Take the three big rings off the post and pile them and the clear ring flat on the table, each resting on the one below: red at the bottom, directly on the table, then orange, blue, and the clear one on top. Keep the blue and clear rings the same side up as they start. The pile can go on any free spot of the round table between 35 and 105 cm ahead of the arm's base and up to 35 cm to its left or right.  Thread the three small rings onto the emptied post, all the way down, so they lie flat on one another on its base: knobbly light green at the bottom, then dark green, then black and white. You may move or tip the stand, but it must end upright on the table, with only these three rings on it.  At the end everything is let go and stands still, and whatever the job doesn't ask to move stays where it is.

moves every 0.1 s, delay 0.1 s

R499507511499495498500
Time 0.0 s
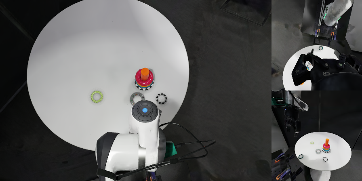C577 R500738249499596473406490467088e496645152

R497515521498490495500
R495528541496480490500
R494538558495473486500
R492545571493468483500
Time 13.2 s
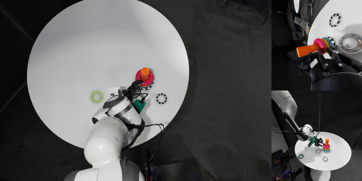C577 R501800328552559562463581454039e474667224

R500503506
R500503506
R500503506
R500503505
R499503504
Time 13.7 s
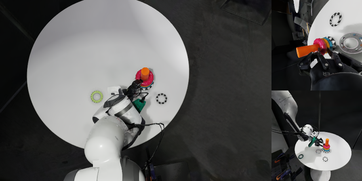C577 R501800329552559562463581454039e474668225

R499502502
R498501501
hold
hold
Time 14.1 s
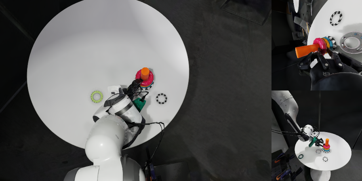C577 R501801330551559562462581454039e474669226

hold
hold
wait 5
R500499499500500500461
R500499499500500500461
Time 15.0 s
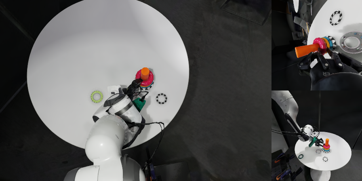C577 R501801330551559562462581454036e474669226

R500499499500500500464
R500499499500500500472
R500499499500500500472
R500499499500500500473
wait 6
R501486497500503502490
R502473496501506503490
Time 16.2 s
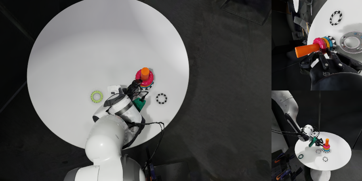C577 R501801330551559562462581454027e474668225

R503451495500506503490
R503435494499504502490
R503424493
R503421491
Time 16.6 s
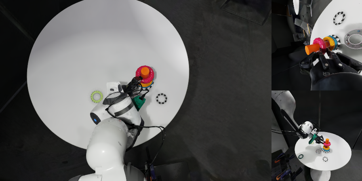C577 R501786331552559562459581458027e477661218

R500423493
R497428497
R489455509
R483481520
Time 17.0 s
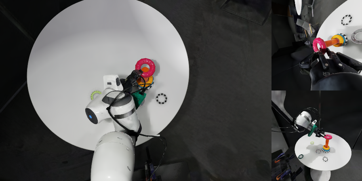C577 R500765332552559562458581458027e482653207

R477503530497500499490
R474519538497500498490
R474528544498500497490
R474533547498500497490
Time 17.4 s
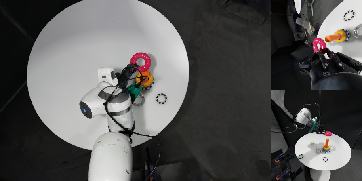C577 R495761338550560562458580457027e481653207

R482528538498501497490
R483531537498501497490
R483534536
R481538537499500498490
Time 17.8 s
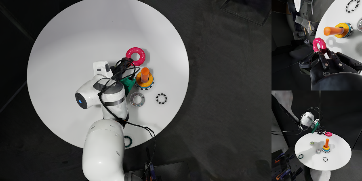C577 R489769348550560562459580456027e476661218

R485532530
R487537527
R488542525500501498490
R487548525
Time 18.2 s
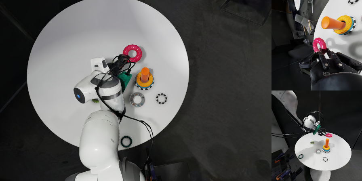C577 R485777354551560562461580455027e473668225

R489540521
R490543519500500499490
R491546517
R491550516
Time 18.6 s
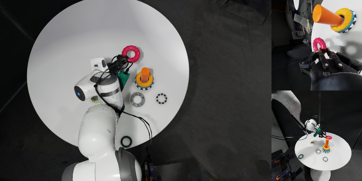C577 R484787356551560561461580454027e471675230

R492541515
R491542515501498499490
R491541515502498499490
R491540514502498499490
